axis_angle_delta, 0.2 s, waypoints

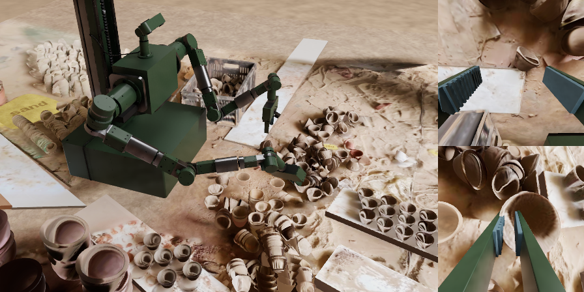R 709 11 99, 43 44 -79, 89 -35 29, 12. L 475 395 128, 0 0 -100, -2 -100 0, 86. Camera 873 -1470 1294, -28 78 -56, 94 34 0

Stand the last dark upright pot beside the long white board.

right position: -1.1 -0.8 2.0; rotation: 0.00 -0.17 -0.99 1.0; gripper: 0.0
left position: -0.1 -0.2 -0.1
